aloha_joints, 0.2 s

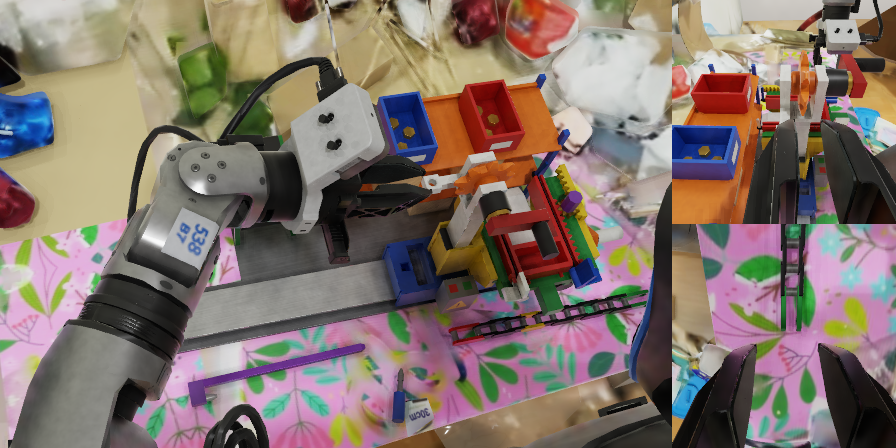R joints -81 -83 131 6 36 -17 26, 181 -269 55, 1 26 -97, 100 -5 0, 35. L joints -52 56 -41 0 -50 11 -55, 269 6 211, -4 -96 -28, -100 4 0, 14. Camera 20 194 715, 40 -21 -89, -28 -95 10
[-0.901, 0.976, -0.716, -0.003, -0.864, 0.186, -0.956, 0.17, -1.414, -1.443, 2.290, 0.112, 0.634, -0.299, 0.449, 0.42]

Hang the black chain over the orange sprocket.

[-0.901, 0.976, -0.716, -0.003, -0.864, 0.186, -0.956, 0.17, -1.375, -1.394, 2.285, 0.143, 0.653, -0.299, 0.407, 0.44]
